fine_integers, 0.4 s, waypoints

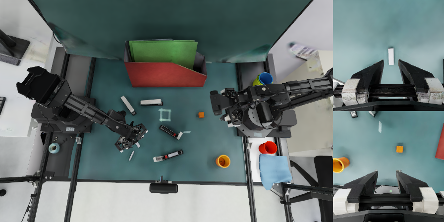R -29 -240 204, -3 25 -97, 99 14 1, 37. L -131 148 49, 0 1 -100, 65 -76 -1, 29. Camera -268 -2 975, 30 -1 -95, 2 -100 1
-2905,-24043,20377,-19292,-22220,-2536,3706,-13111,14765,4877,-29337,-10864,-63,2874

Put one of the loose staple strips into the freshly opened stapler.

-2924,-24034,20326,-19291,-22227,-2523,3780,-13020,14788,1739,-29241,-11182,-90,2750
